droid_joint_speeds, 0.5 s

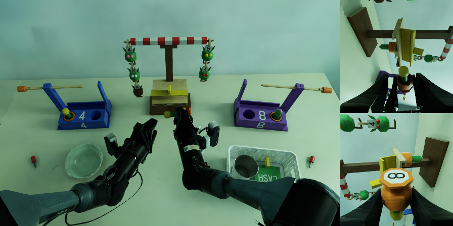R joints 51 108 -51 55 -50 59, 402 -35 182, 97 17 -19, -19 -3 -98, 40. L joints -43 98 -33 -22 -50 -80, 357 51 184, 88 -43 -18, 17 -6 98, 44. Camera 16 -12 766, 56 1 -83, 0 -100 -2

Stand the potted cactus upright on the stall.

[0.00, 0.00, 0.00, 0.00, 0.00, 0.00, 0.66, -0.06, 0.04, -0.04, -0.02, -0.03, -0.13, 0.56]
